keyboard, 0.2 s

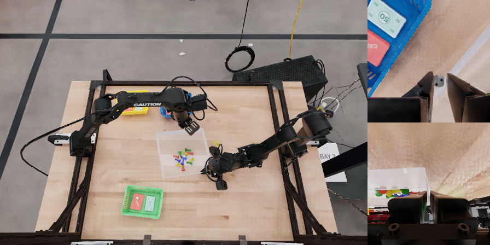R 79 1003 218, -77 63 -12, 13 -2 -99, 2. L -13 955 434, 5 99 11, 66 5 -75, 9. Camera 1036, -1 91 41, 100 1 0

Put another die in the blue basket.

R> x2 L> a26 r12 w51 k3 e1 j2 x9
